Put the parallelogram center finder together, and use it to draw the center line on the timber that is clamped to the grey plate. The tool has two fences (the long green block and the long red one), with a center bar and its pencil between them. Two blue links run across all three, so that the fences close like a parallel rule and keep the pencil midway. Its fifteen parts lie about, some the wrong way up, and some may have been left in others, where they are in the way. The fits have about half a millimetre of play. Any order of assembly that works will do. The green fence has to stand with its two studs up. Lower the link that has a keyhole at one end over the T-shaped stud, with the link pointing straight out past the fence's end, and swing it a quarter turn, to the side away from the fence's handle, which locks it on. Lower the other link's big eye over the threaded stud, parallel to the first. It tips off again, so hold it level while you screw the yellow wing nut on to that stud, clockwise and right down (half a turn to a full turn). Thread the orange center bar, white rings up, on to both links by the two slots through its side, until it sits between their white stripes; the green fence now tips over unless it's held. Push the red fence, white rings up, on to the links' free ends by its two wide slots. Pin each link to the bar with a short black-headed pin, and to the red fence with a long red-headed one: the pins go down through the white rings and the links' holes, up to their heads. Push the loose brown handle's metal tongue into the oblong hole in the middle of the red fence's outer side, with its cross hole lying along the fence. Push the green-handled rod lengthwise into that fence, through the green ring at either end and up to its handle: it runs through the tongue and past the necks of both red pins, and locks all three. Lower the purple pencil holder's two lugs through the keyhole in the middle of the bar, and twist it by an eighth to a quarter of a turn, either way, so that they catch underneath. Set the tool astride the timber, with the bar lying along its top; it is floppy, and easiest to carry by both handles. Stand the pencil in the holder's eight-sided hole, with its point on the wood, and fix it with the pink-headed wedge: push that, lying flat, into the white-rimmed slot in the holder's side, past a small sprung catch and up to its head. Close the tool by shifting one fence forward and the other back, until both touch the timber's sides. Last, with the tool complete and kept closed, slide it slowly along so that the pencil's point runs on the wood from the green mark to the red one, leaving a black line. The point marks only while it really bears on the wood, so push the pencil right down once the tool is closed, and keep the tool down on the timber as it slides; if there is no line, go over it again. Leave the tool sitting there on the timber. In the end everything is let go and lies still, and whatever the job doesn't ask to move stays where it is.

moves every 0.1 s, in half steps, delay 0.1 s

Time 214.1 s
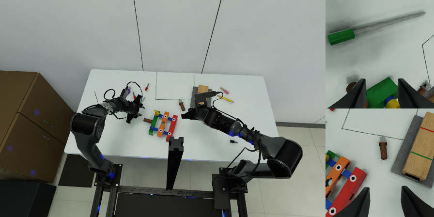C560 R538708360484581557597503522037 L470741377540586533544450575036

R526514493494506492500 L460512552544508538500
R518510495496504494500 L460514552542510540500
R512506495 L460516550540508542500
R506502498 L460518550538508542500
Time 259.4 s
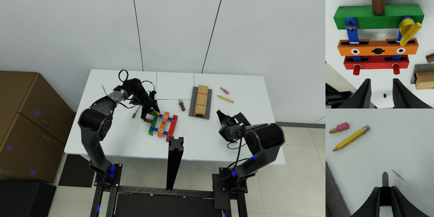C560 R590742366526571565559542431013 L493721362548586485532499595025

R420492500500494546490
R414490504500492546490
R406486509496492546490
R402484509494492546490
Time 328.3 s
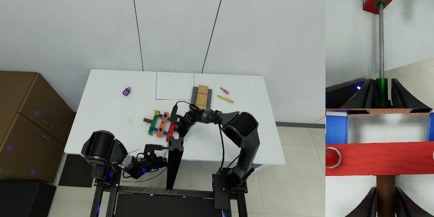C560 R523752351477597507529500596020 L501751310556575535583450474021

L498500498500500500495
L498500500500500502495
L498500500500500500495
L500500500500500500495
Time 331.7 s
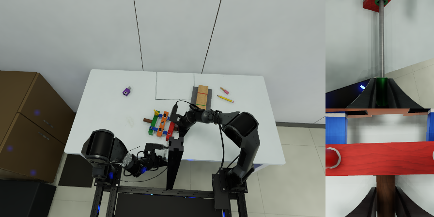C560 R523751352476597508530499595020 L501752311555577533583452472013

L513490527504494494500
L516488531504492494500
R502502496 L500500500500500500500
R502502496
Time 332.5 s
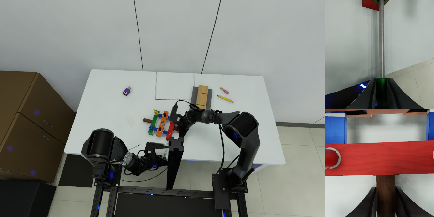C560 R523751352476597508529499596020 L501752312555577532584453472013

R502502496 L504492492504494500500
L506492496
R502502504 L508494500
R502500506 L508494500
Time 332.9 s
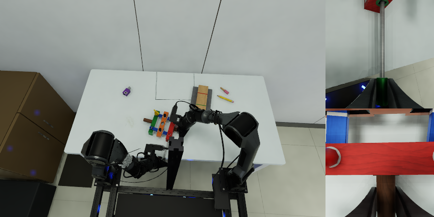C560 R523751351477597507529500596020 L500751310553577535585454473013

R502500506 L508494500
R502500504 L508494500
R500500504 L508496502
R500500504 L506496500
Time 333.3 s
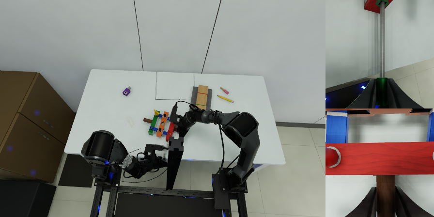C560 R523751351477597507529500596020 L500751310553577536585454474013

R500500504 L504496500
L504496500
L504498500
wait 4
L502498506
L503500512
L505498514500500498500
L505500514
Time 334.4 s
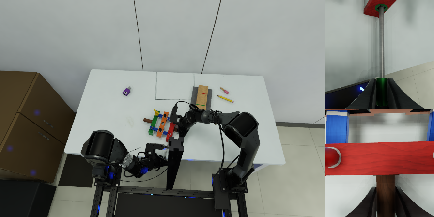C560 R523751351477597507529500596020 L501751312554576536584453475013

L504500508
L504500508
L502502508500500500500
L502502506
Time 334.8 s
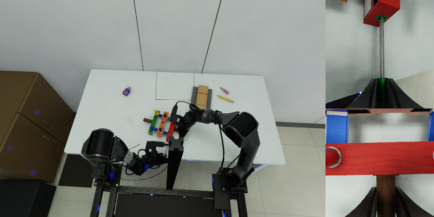C560 R523751351477597507529500596020 L502750315554575538584452475013

L502502506
L504502510
L504502506
L504504506
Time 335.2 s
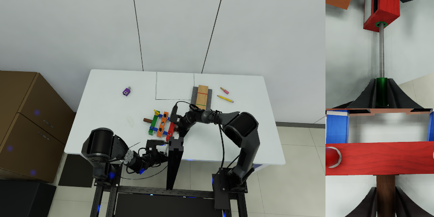C560 R523751351477597507529500596020 L503750317554575538584452476013

L506504508
L504504508
L506504508
L506504510
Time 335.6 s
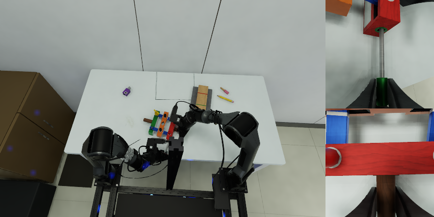C560 R523751351477597507529500596020 L503750319554575538584452476013

L506504508
L506504508
L506504510
L504504508
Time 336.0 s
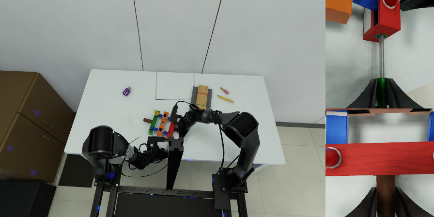C560 R523751351477597507529500596020 L504750321554575538584452476013

L506504508
L506504510
L506504508
L506504508
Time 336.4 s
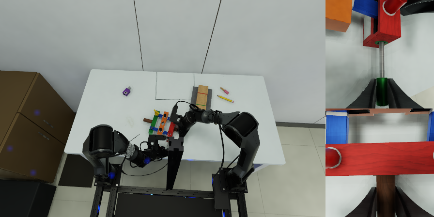C560 R523751351477597507529500596020 L505750323554575538584452476013

L506504510
L506504508
L506504508
L506504510
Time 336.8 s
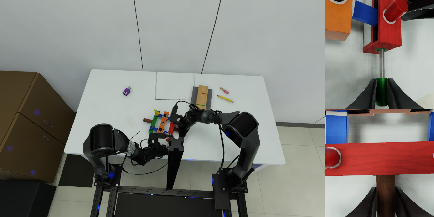C560 R523751351477597507529500596020 L505750325554575538584452476013

L506504508
L506504508
L506504510
L506504508
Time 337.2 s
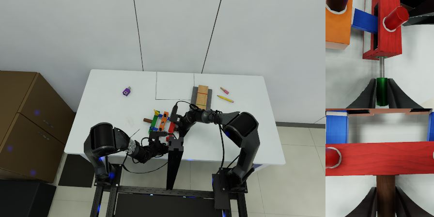C560 R523751351477597507529500596020 L506750328554575538584452476013

L506504508
L506504510
L506504508
L506504508
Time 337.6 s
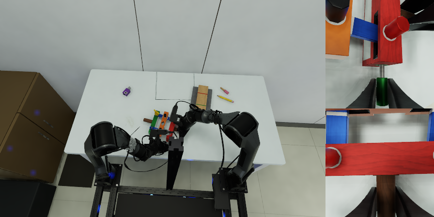C560 R523751351477597507529500596020 L507750330554575538584452476013

L506504510
L506504508
L506504508
L506504508
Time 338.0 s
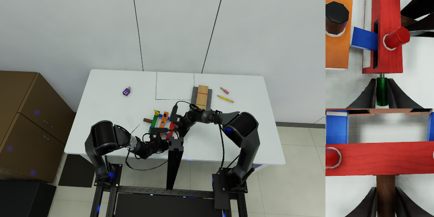C560 R523751351477597507529500596020 L507750332554575538584452476013

L506504506
L504502506
L504502508
L504502506
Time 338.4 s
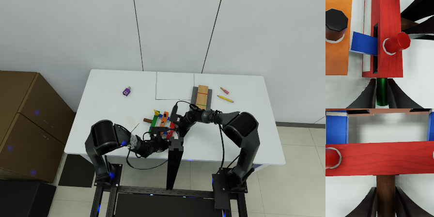C560 R523751351477597507530500595020 L508750333554576537584452475013

L504500504
L504500502
L504500502
L504500502
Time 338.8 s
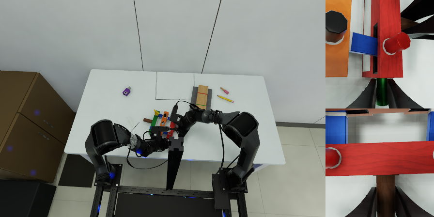C560 R523751351477597507530500595020 L508750334554576537584452475013

L504500502
L504500502
L504500502
L504500502
L500500504502500500514
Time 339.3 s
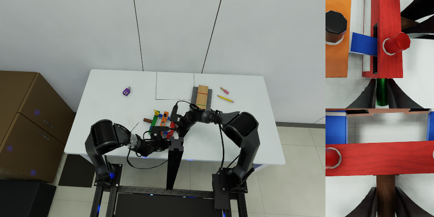C560 R523751351477597507530500595020 L508750333554576536584452475013

L500498504500498500514
L492488498500498500508
L484482493
L475470487
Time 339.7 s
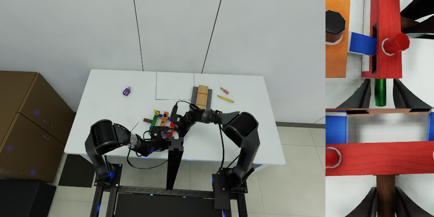C560 R523751351477597507529500596020 L508749333553577536585452476026

L467464482
L473476483
R504500502 L477494487
R504500504 L483508487496502506500
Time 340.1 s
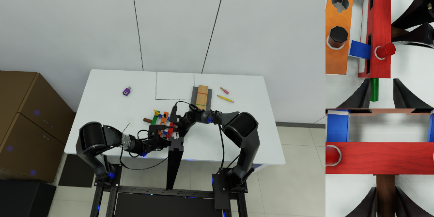C560 R522751350477597506529500596020 L506743333555574538584451476026

R504500506 L483512485496504506500
R504500506 L483514485496504506500
R504500506 L483514483496502506500
R502500506 L485514485494502506500
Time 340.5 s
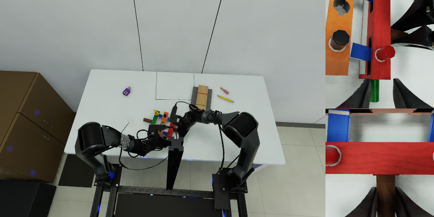C560 R522751350477597506528501596020 L505743333555574539584451476026

L491510486496502504500
L496506492
L498502496
hold
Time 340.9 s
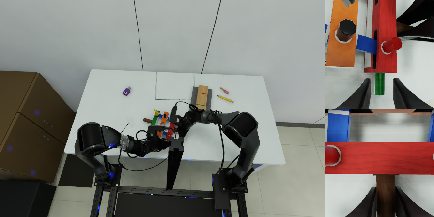C560 R522751350477597506528501596020 L504744332553576537585452476026

hold
hold
hold
hold
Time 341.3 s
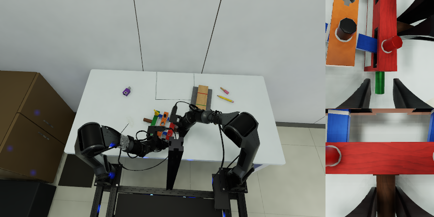C560 R523751350477597506528501596020 L504744331553576537585452476026

R500500500500500500518 L472492497510502504526
R500500500500500500518 L444484495518504507526
R500500498500500500514 L450486498516502505513
R504492496 L447486517516500505500
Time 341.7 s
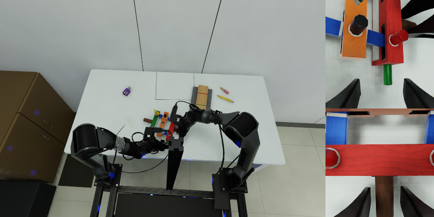C560 R523751351477597507529500596036 L498743330552576539585456472050

R508484494 L439486531518500503500
R512478491 L426484540520502505500
R517466487496500496500 L424486546520504505500
R521456485494498496500 L428486548520506505500
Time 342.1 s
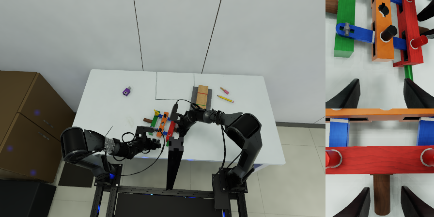C560 R523748351475596508530499596037 L487741334550574545586460469051

R526440495496496502500 L440492541514506503500
R526430509498492508500 L450496534510506504500
R518450509500492508500 L471498519506504502500
R515458521501490512500 L477498517
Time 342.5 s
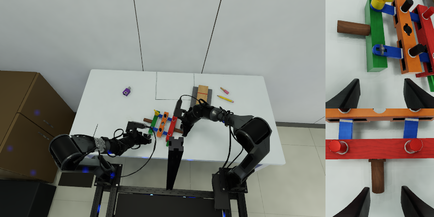C560 R526737353472596509529500596037 L477740341549571550587465464051

R518458537501488516500 L473498521504502502500
R518458541501488518500 L475498521
R514458549503486522500 L471500523506504502500
R513460553503484524500 L467498530508504500500
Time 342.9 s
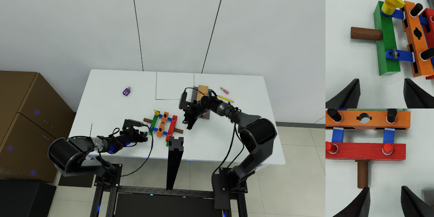C560 R530730360463592510526500597037 L472740344548571551587468463051

R510468548501486520500 L471496529508504500500
R508478538499486520500 L466498536506506500500
R505484530499484522500 L456498548508504500500
R503488524499484520500 L458496552510506500500
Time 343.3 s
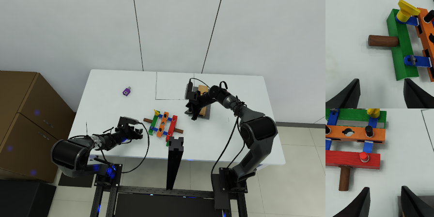C560 R532724371451586512521498598037 L464740349547570554587471461051

R498496510499488514500 L457494558512506499500
R494502498496492506500 L455494564512506499500
R494506490494494502500 L449494569514508501500
R494508490494496500500 L449496573514508501500
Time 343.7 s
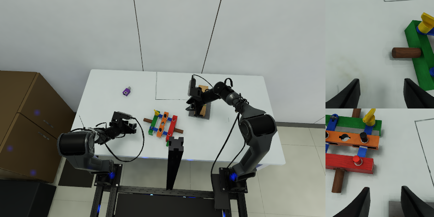C560 R533722374445583512517498598037 L455740359547568557587474459051

R495508488494496500500 L451498572514508501500
R494508490494496500500 L452498574514508501500
R496506490494496500500 L454498576514506501500
R496504494 L454500576514506503500
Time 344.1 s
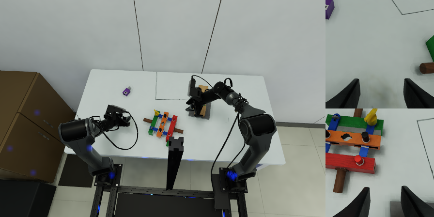C560 R533723373445583510517499599037 L446741370547565560587478456051

R498502496 L456502576514506503500
L458504578516506503500
L460504582516506501500
L462504582516506501500
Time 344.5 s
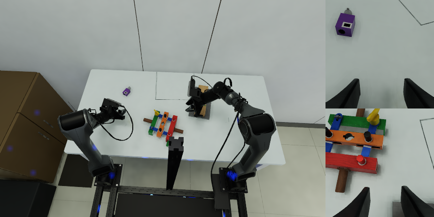C560 R532723373444583508516501599037 L439742383546562564587484453051

L468506584518506503500
L478508577518506503500
L483506569516506503500
L487502561514504501500
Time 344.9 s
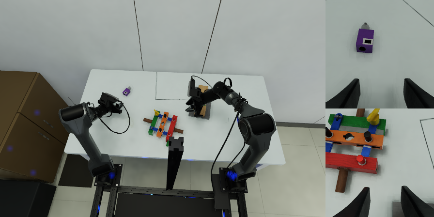C560 R532723373444583508516501599037 L434744395546558567585491449051

L492500540510502500500
L502500534510502500500
L506500532510502500500
L508500534512502499500
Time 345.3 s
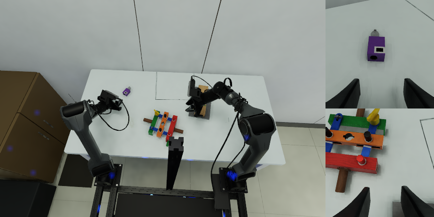C560 R532723373444583508516501599037 L432746402546556569585495447051

L507500530510502498500
L507500528510502498500
L507498526510502498500
L505498526510502500500
